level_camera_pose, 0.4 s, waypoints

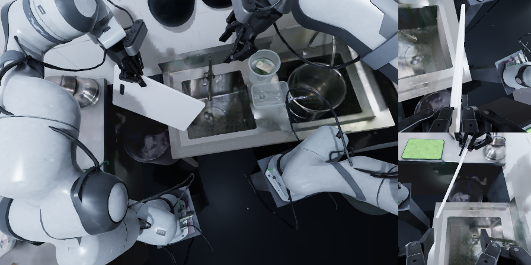R 17 475 376, -60 80 -5, -12 -3 99, 67. L -266 571 346, 21 93 -32, -11 -30 -95, 11. Camera 1024, -12 96 27, 99 12 0
R504619344440580495488497599067 L434643337521593468489470405011

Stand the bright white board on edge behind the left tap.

L465633340534594495505493400000
